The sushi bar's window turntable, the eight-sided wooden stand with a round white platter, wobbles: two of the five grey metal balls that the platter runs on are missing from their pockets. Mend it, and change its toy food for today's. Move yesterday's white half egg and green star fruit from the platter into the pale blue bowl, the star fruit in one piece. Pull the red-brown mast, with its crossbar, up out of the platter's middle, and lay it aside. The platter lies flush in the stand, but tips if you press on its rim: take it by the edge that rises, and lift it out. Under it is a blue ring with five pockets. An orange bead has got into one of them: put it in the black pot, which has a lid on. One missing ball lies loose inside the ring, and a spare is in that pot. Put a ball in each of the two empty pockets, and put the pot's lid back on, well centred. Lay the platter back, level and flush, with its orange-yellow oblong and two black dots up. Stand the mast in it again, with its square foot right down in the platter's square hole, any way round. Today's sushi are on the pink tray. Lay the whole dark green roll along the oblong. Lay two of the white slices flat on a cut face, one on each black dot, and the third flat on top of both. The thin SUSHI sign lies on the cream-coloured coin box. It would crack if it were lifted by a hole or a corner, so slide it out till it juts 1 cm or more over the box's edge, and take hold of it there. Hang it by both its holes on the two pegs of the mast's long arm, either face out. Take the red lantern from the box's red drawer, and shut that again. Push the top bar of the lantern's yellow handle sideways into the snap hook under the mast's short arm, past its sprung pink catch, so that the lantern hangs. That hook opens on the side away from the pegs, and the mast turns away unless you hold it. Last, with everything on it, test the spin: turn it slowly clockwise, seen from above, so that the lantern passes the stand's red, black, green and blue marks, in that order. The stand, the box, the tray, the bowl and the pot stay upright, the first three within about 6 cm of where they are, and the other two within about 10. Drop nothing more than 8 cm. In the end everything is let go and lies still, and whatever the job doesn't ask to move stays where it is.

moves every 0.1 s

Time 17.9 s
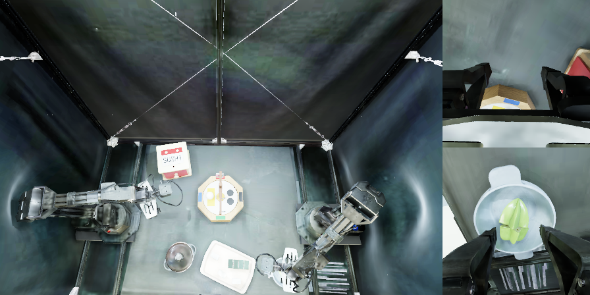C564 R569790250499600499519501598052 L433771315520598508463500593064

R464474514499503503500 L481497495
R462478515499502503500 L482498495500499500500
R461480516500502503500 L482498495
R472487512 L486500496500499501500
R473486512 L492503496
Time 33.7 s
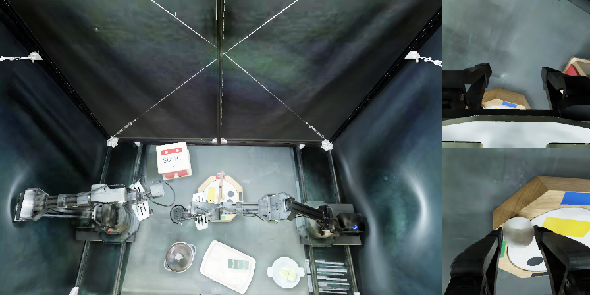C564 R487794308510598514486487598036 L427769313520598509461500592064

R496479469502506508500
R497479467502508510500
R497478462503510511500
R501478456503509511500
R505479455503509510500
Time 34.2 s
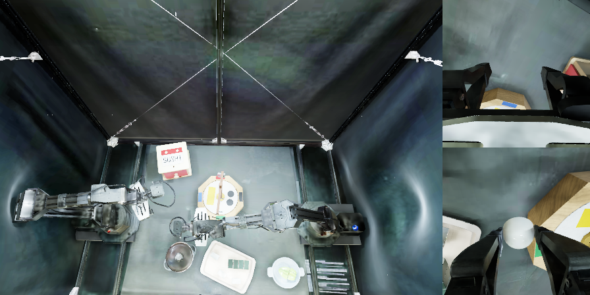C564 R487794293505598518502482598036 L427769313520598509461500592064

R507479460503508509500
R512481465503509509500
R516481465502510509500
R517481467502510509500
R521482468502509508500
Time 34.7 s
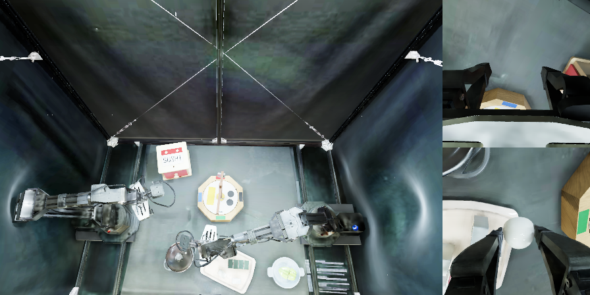C564 R494794277501597522519478596036 L427769313520598509461500592064

R525483470502508508500
R528484472502508507500
R518482481501505506500
R521484483500505506500
R526485483500507508500
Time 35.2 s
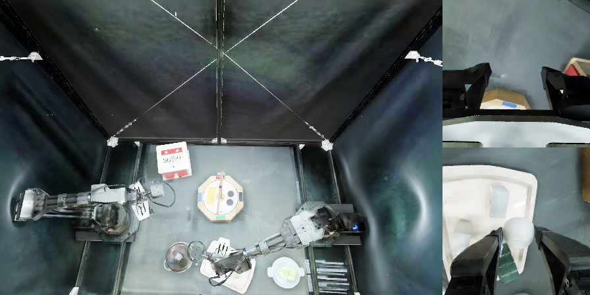C564 R505794266499597525531476592036 L427769313520598509461500592064

R531485481501509509500
R521485484500504507500
R524486486500504506500
R529487489500507507500
R535488488500508508500
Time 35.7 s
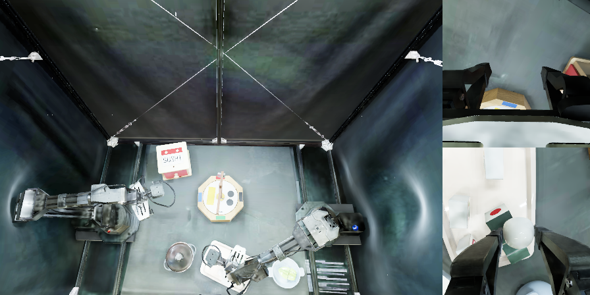C564 R517794260495596528543477587036 L427769313520598509461500592064

R539488486500507508500
R540488489500507508500
R541490492500508508500
R540491496500507508500
R541491497499506508500
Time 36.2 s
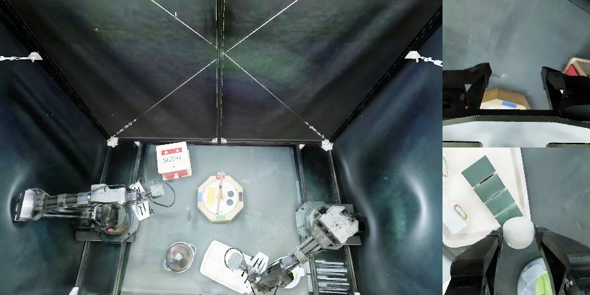C564 R535793255490595530556480581036 L427769313520598509461500592064

R541492499499506508500
R529492500499504506500
R529493500498502507500
R534494502497503508500
R540494500497503509500
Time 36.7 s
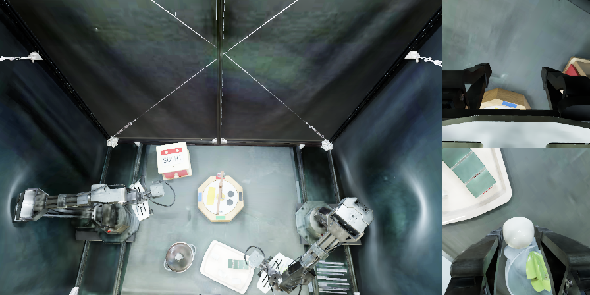C564 R550792254483594529564488576036 L427769313520598509461500592064

R529495500498501506500
R529498501497500506500
R531500502495501507500
R534501500495500507500
R523509500497499505500
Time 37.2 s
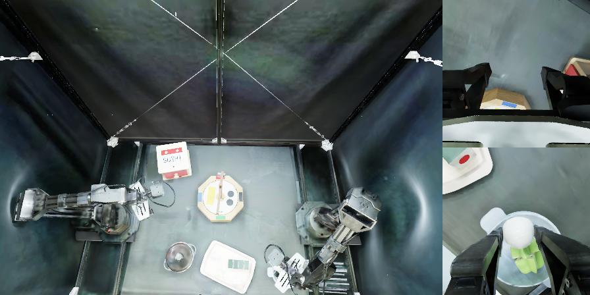C564 R564793253476594524566498575036 L427769313520598509461500592064

R511514502498499503500
R504516504
R503516506
R503512504
R503511504
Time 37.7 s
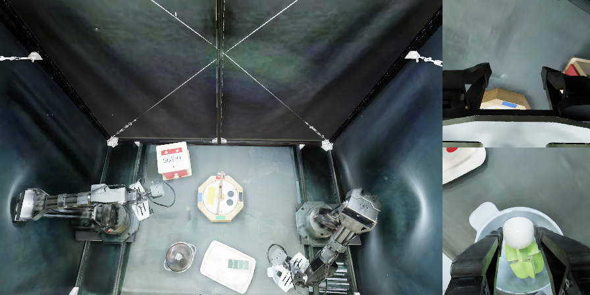C564 R566798253474594521566501575036 L427769313520598509461500592064

R502509503
R501509504
R502508504
R502508504
R502506504
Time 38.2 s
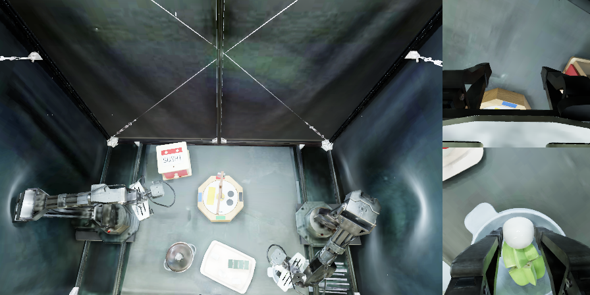C564 R566801253474594521566501575036 L427769313520598509461500592064

R502504504
R502503503
R501502503
R501502503
R501501504502500500514
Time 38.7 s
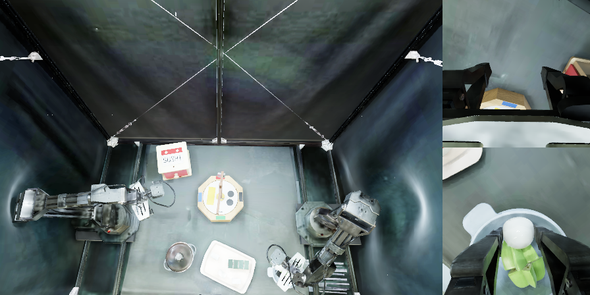C564 R566802253474594522566501575038 L427769313520598509461500592064

R502501504502500500509
R501501503
hold
R501500502
hold
R500500501
R500500501
R499499500
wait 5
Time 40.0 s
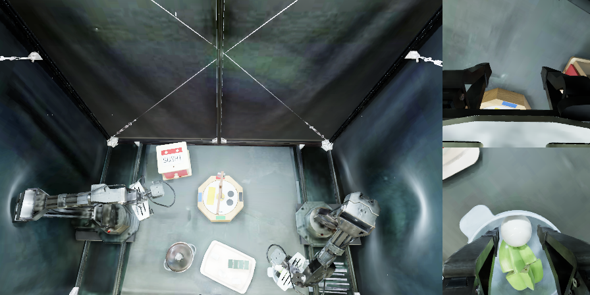C564 R566802254474594523566499575045 L427769313520598509461500592064

hold
hold
R497478499498500500500
R495457499497500501500
R487460510493498504495
R481475525490496505495
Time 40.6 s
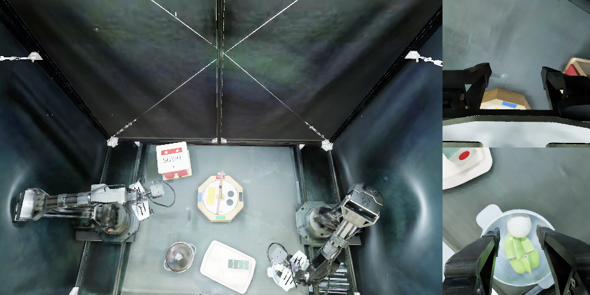C564 R564792255471594518563504578043 L427769313520598509461500592064

R482488527491497505500
R482495532492498507500
R481497533492496509500
R478497534491495510500
R477497536493496511500
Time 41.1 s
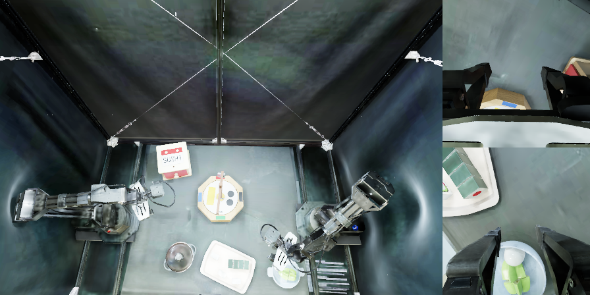C564 R554788268458591503555522581041 L427769313520598509461500592064

R477497537495497513500
R477498537497497513500
R485500526498498509500
R485499526500498509500
R483499529502497511500
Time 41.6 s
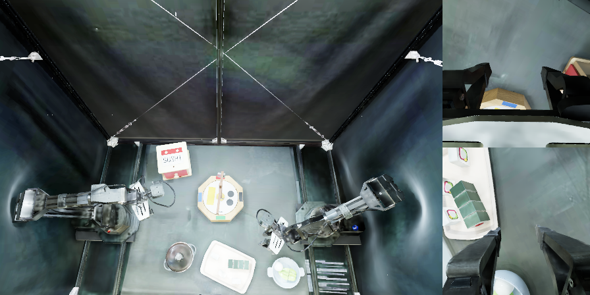C564 R545786281443582498545533583041 L427769313520598509461500592064

R479498536503497513500
R485499527502499509500
R485500527503498508500
R483502529506497509500
R479503537507498510500
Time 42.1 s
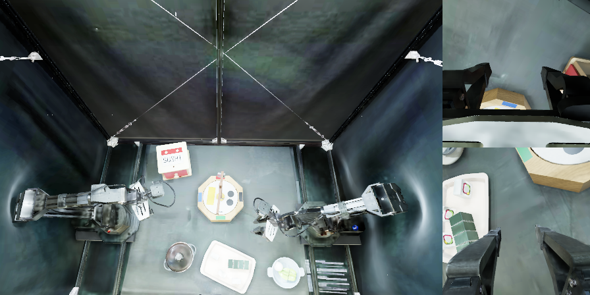C564 R536784294430572501536534587041 L427769313520598509461500592064

R478501537508497510500
R478498535509496510500
R477495534509497511500
R483495522505499508500
R481493524506500509500
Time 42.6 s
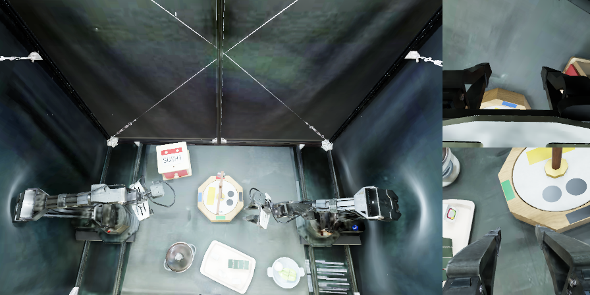C564 R528783307421562505525525593041 L427769313520598509461500592064

R478493530509498510500
R478492532509499511500
R479493535510498511500
R478492532511497511500
R481494531511497509500
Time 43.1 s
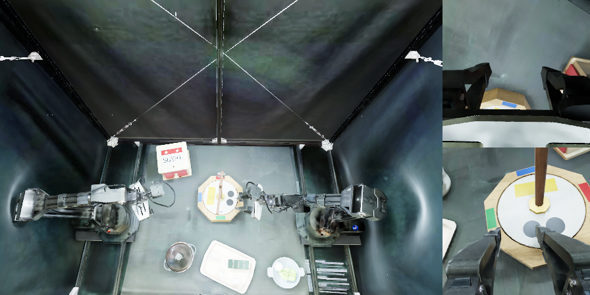C564 R519781319413549509517512598041 L427769313520598509461500592064

R483493526509498508500
R486493522508499508500
R489494518506500507500
R491495516505500506500
R492495515504500505500
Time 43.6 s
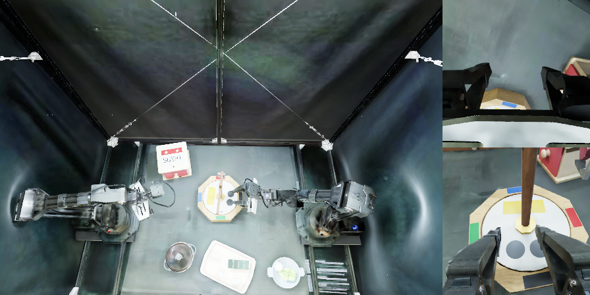C564 R514780325409541511512502599041 L427769313520598509461500592064

R494495514503501504500
R495495512503501504500
R496496510503501503500
R497496510502502503500
R499497506500501503500
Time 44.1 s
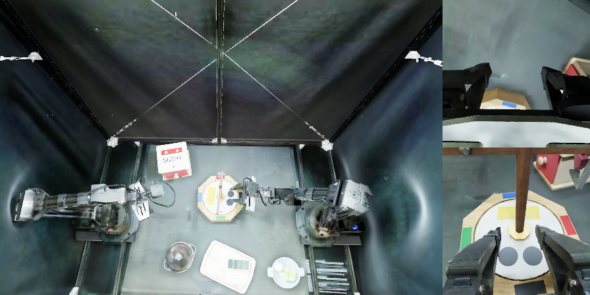C564 R513780328408538511511498599041 L427769313520598509461500592064

R500498504498501502500
R501498504
R501498504
R500498505
R500497505499503501500
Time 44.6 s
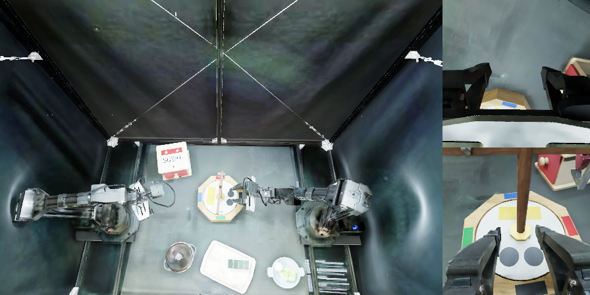C564 R513780327408538510511499599041 L427769313520598509461500592064

R500497505
R500497505
R500497504
R500496504
R500495504
R500496504
R499496503
R500496503
R500496504
R499496503
R499496503
R499496503
R500497504
R500496503
R500496504
R500496503
R500496504
R500496503
R500496503
R500496503
R500496504
R500496504
R500496504
R500496503
R500496503
R500496503
R499496503
R500496504
R500496503
R500497502
R500497502
R500497502
R499496502
R500496502
R500496502
R500497502
R499496502
R500497502
R500497502
R500496502
R500497502
R499496502
R491500502501500502500
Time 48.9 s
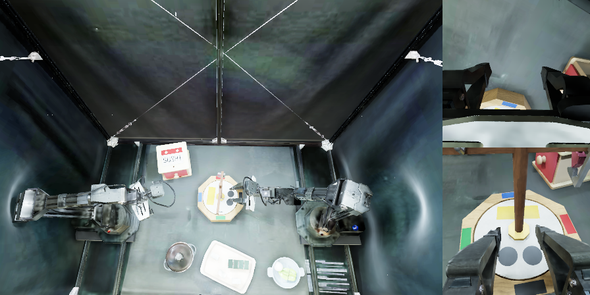C564 R513780328408539511512499599041 L427769313520598509461500592064

R483502503501500503500
R485502502
R485502501
R484502502
R485502502
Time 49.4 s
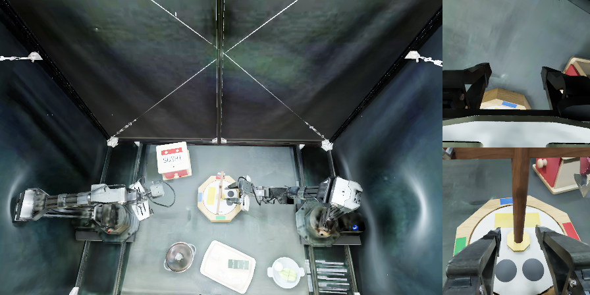C564 R506782329408537512512499599041 L427769313520598509461500592064

R487502502
R488500501
R490499502
R492500501
R493500501
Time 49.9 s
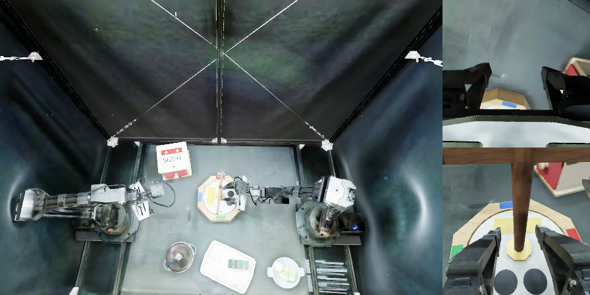C564 R502784330408537512512499599041 L427769313520598509461500592064

R493500501
R494499501
R496497501
R498497500
R498497500
R498498500
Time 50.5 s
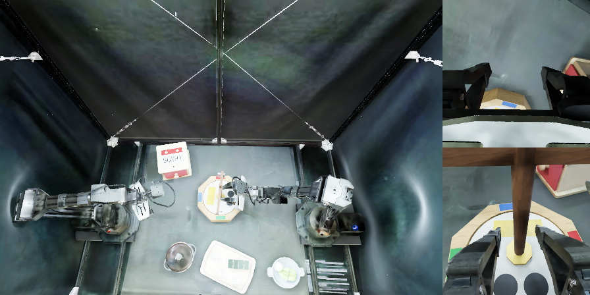C564 R501784330408537512512499599041 L427769313520598509461500592064

R498497500500500502460
R499497501500500501460
R500496502500500501474
R500495503499501501487
R500495502499501501487
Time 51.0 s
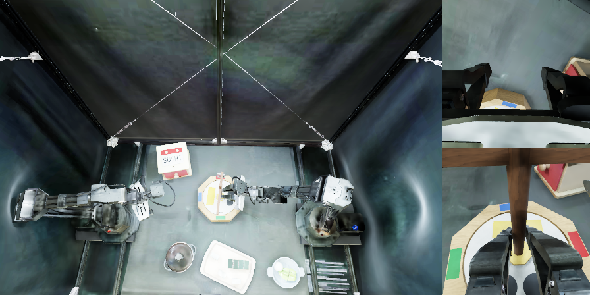C564 R501784330408537511512499599015 L427769313520598509461500592064

R500495502500501501487
R501495502
R501495502
R501495502
R500496502
R501495502
R501495502
R501496502
R500496502
R500495501
R500496501
R500496501
R500495502
R500496501
R500496501
R500496502
R500495501
R500496501
R500496501
R500495501
R500495501
R500495502
R500495501
R500496501
R500483502
R500471503500501503490
R499462502500501503490
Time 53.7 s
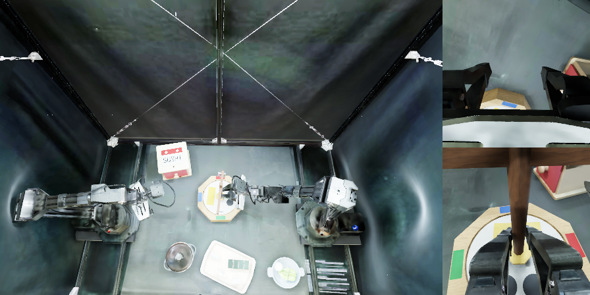C564 R501781330408538511512500599015 L427769313520598509461500592064

R499461503500501503490
R498460503501500503490
R497459503501500504490
R498470504501501503490
R498481505501501503490
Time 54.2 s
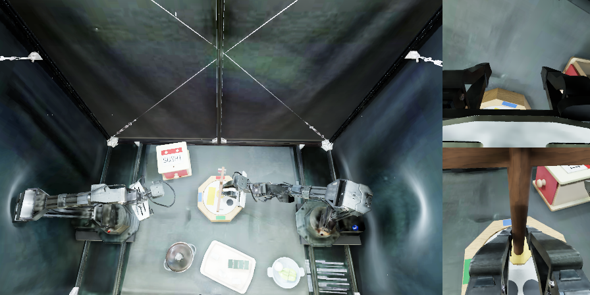C564 R501770330408538511512500599015 L427769313520598509461500592064

R518492512503507495490
R537496520506512488490
R551498526505517483490
R555501527503518481490
R554501528502519480490
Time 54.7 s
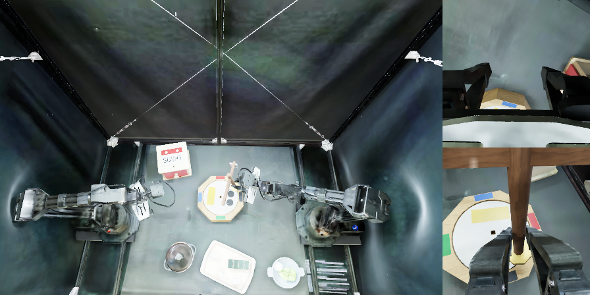C564 R518769338422555531529488595015 L427769313520598509461500592064

R552501527502518480490
R549506526499517479490
R545510523496517478490
R537512520493515479490
R531513517491514480490
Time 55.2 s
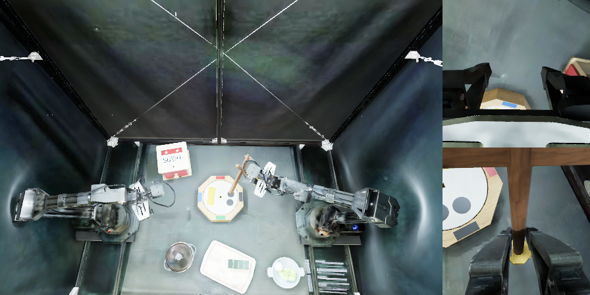C564 R539774348455578543546479586015 L427769313520598509461500592064

R527516515490513481490
R527516515489512481490
R526517514489512481490
R526518514488512481490
R525518513487511481490
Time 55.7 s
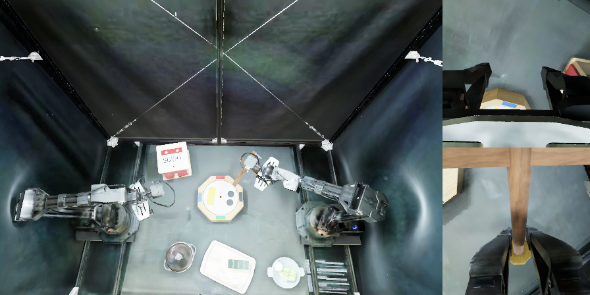C564 R551782353489594533554478581015 L427769313520598509461500592064

R524518512485511481490
R523517512484512482490
R523516512483512484490
R522516511482512485490
R522516511481512486490
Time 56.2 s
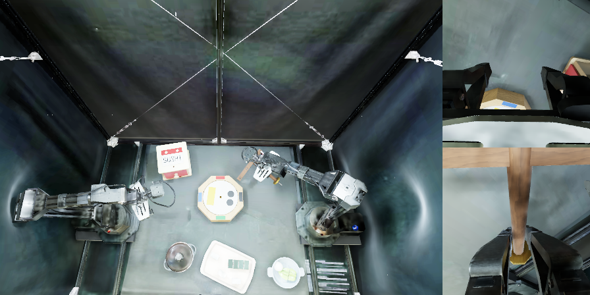C564 R562791357519598507562483577015 L427769313520598509461500592064

R521515510481512487490
R522516509480512487490
R517517508483510491490
R512519506487507494490
R508521503492505497490
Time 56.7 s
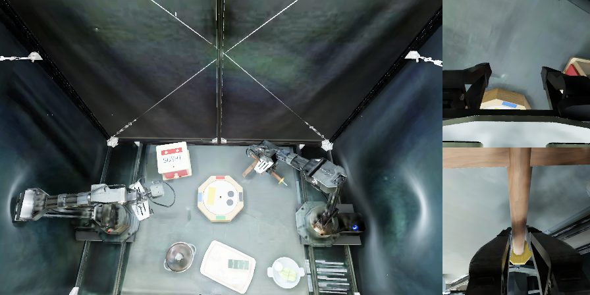C564 R570799360533592480570490570015 L427769313520598509461500592064

R504522501496503498490
R503524500
R501524500
R503516499
R504507498
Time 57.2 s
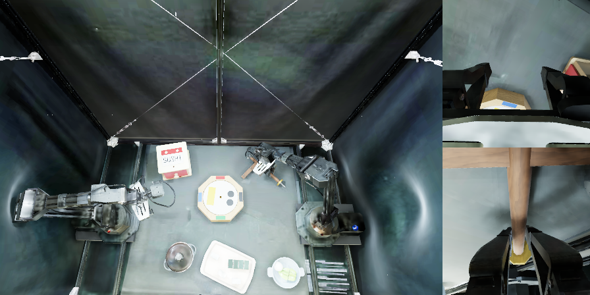C564 R569808360533592478571491570015 L427769313520598509461500592064

R504502498
R504501498
R505501497499502499523
R504501498500502499523
R503501498500501500517
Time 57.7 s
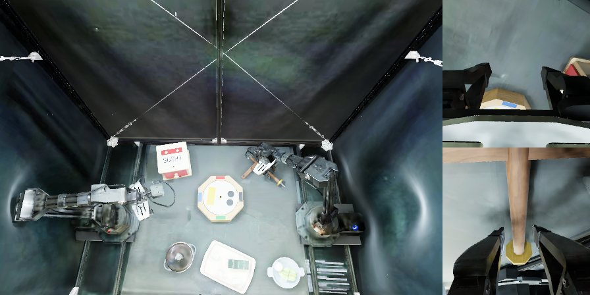C564 R570808360534591477571491570034 L427769313520598509461500592064

R503500499
R503501499
R502500499
R503500499
R502498500
R501498500500499500500
R501498502
R500498501
R500498500
R500498501
R500498500
R500498501
R500498500
R500498501
R500498501
R500498501
R500498500
R500498501
R500498501
R500498501
R500498501
hold
R500498501
R500498501
R500498500
hold
R500498500
R499498501
R500498501
R500498501
R494485503 L509502504498493503460
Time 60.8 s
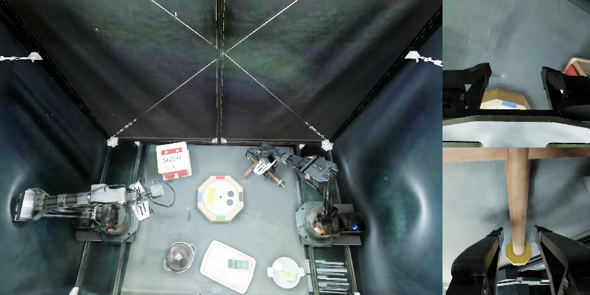C564 R570808360534591477571491570035 L427770313519598508460500592057

R488471506 L519505507496487506460
R486469508 L522503509497487505460
R484465509502499503500 L524504510497484505470
R482462507501498503500 L527504511497481505483
R485470505501498503500 L520502508498486504500
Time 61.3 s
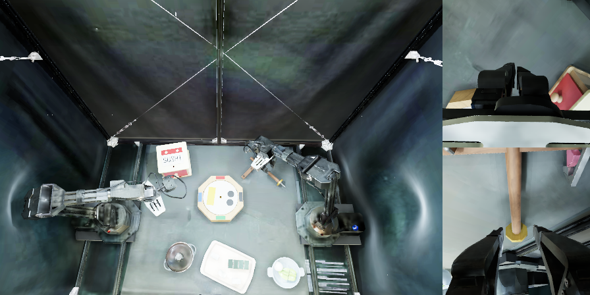C564 R566796363534591477571491570035 L436773316507600506441499581000

R490483503 L522502509498485503500
R494491502 L527503511497481503500
R495493501 L532505514497477503500
R494494501 L534505515498477502500
R495494501 L535505515499477501500
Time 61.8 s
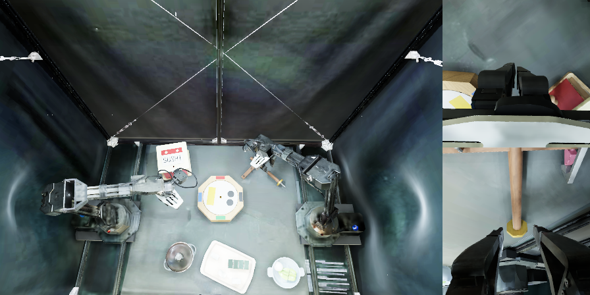C564 R565795363534591477571491570035 L448776320498600503419497559000

R496494501 L536505514499477500500
R496494501 L536505515499477499500
R496494501 L537504516500477498500
R496494501 L537504516500476498500
R496494501 L537504516500477498500
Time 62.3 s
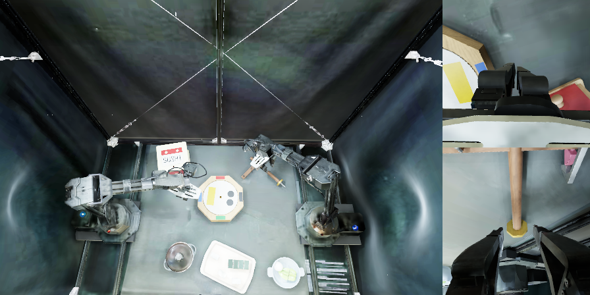C564 R565795363534591477571491570035 L463781326496600501404496527000

R495494501 L537503516500477497500
R495494501 L537502517500477496500
R497496501 L538501516500477495500
R498497500 L538501517500477495500
L525498512500485496500
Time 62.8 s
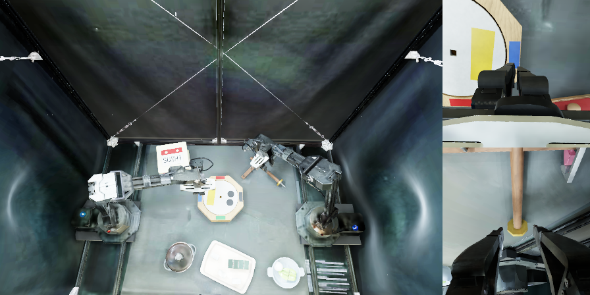C564 R564793363533592478570492571035 L479785331498600499400498493000

L522497511501487496500
L523498511501486496500
R499500500500500500500 L521498511501487496500
L513500509501492497500
L507502506500495497500
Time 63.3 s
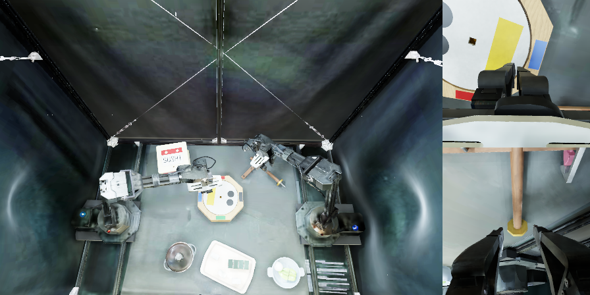C564 R564793364533592478570492571035 L486789334500600499403500477000

R500500500 L503503506500497498500
L502501505501497498500
L500500505501498498500
L500499504
L499499503500498499500
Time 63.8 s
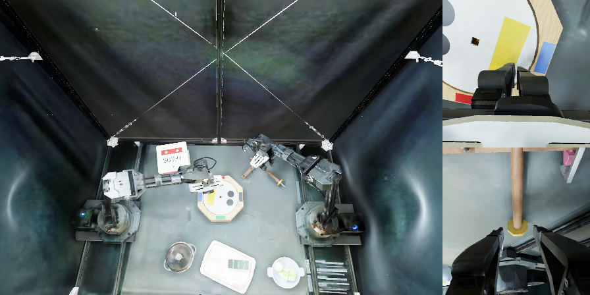C564 R564793364533592478570492571035 L488792334501600499403501476000

R502502500500501499500 L498497502501499499500
R503504501 L499495501
R503505501 L500492500
R503505500 L499492500
R504505499 L499492501
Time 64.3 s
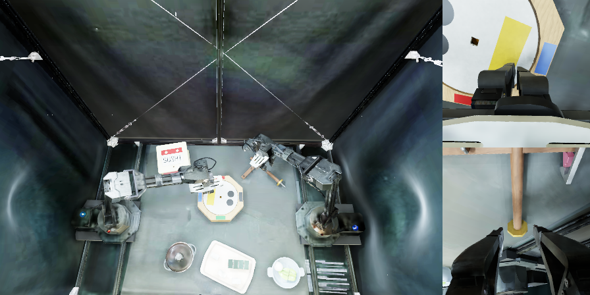C564 R564793364532592478570492571035 L488793334501600500403501475000

R504504499 L499492501
R504504499 L499492501
R505504499 L500492501
R504504499 L500492501
R504504499 L499493500
R504504499 L500492500
R504504499 L500493500
R504504499 L500493500
R504503499 L500492501
R503503499 L500493500
R502503499 L500493500
R503503499 L500492501
R502503499 L500492500
R502503499 L500492500
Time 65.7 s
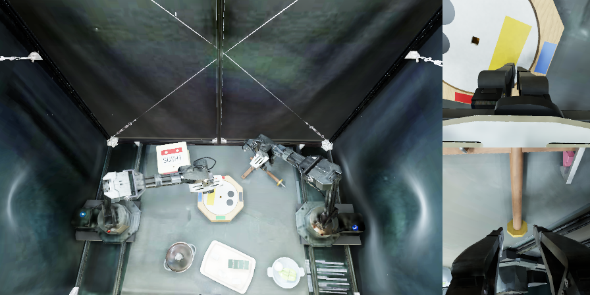C564 R564794364533592478570491570035 L488792334502600500403502475000

R502502500 L500495499
R502503500 L500496500
R502502500 L500496500
R502503500 L500496501
R502502499 L499498500
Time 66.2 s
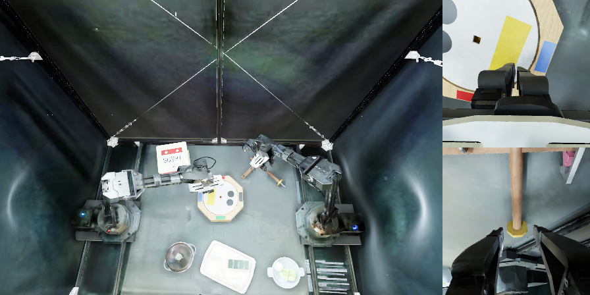C564 R564794364533592478571491570035 L488791334503600500403503475000

R502502499
hold
R502501500
hold
R501502500
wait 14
L500503500500501501500
L499506500
L499508500500502501500
L498511500
L498510500
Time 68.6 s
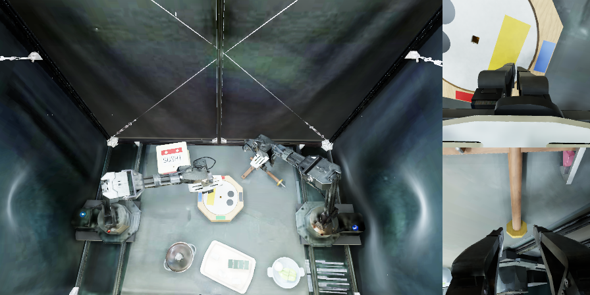C564 R565794364533592478571491570035 L488792335503600501403503475000

L498511500
L498513500
L497514500
L498514499
L498514500
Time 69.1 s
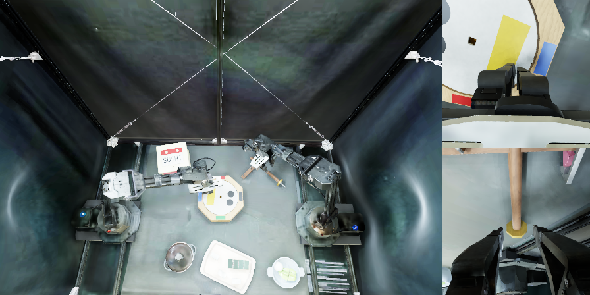C564 R565794364533592478571491570035 L487795334503600501403503475000

L497515500500501503500
L498514500
L498515500
L498513500
L498514500
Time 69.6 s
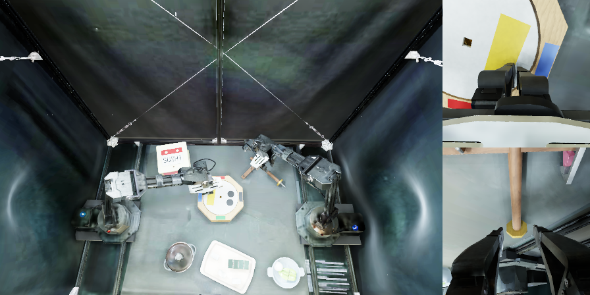C564 R565794364533592478571491570035 L487798335502600501403502476000

L498514499
L498513500
L499512499
L498514500
L497513499
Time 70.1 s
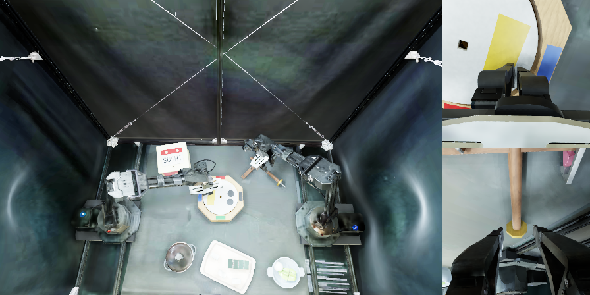C564 R565794364533592478571491570035 L487801335502600501403502476000

L498514499
L498513499
L498512499
L499509499499500501500
L500504499499499500500
